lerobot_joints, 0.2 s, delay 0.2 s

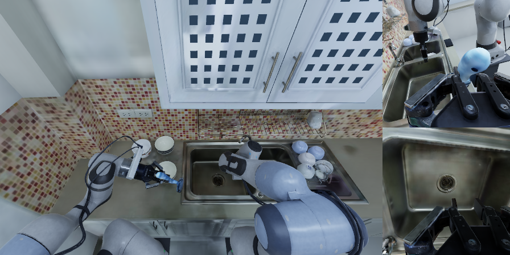R joints -4 -17 8 -161 25 151 -23, 402 -212 138, 15 17 -97, -11 98 16, 38. L joints -29 -58 54 -162 -25 104 -64, 264 147 335, -9 -93 -36, -97 16 -16, 25. Camera -103 11 1077, 69 1 -72, 0 -100 -2
{"right_j1.pos": -3.8, "right_j2.pos": -17.2, "right_j3.pos": 8.1, "right_j4.pos": -160.7, "right_j5.pos": 25.0, "right_j6.pos": 151.5, "right_j7.pos": -23.3, "right_grip.pos": 43, "left_j1.pos": -28.9, "left_j2.pos": -58.1, "left_j3.pos": 54.0, "left_j4.pos": -161.7, "left_j5.pos": -24.8, "left_j6.pos": 104.4, "left_j7.pos": -63.8, "left_grip.pos": 28}

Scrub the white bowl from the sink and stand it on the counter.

{"right_j1.pos": -8.6, "right_j2.pos": -15.6, "right_j3.pos": 3.5, "right_j4.pos": -161.6, "right_j5.pos": 24.3, "right_j6.pos": 153.3, "right_j7.pos": -24.6, "right_grip.pos": 43, "left_j1.pos": -28.9, "left_j2.pos": -58.1, "left_j3.pos": 54.0, "left_j4.pos": -161.7, "left_j5.pos": -24.8, "left_j6.pos": 104.5, "left_j7.pos": -63.8, "left_grip.pos": 0}
